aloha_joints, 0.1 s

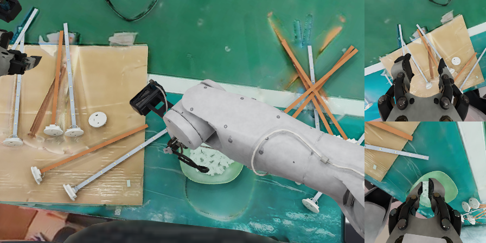R joints -6 -79 -15 -76 -5 16 62, 409 26 63, 7 12 -99, 81 -59 -2, 13. L joints 41 -22 -39 -93 16 0 -49, 508 368 174, 52 -18 -84, -33 -94 0, 59. Camera 183 -2 1017, 26 4 -96, 14 -99 0
[0.712, -0.389, -0.683, -1.631, 0.281, 0.004, -0.851, 0.49, -0.097, -1.385, -0.264, -1.328, -0.080, 0.278, 1.090, 0.10]

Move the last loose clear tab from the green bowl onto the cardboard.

[0.712, -0.389, -0.683, -1.631, 0.281, 0.004, -0.851, 0.49, -0.135, -1.444, -0.220, -1.237, -0.130, 0.218, 1.093, 0.08]
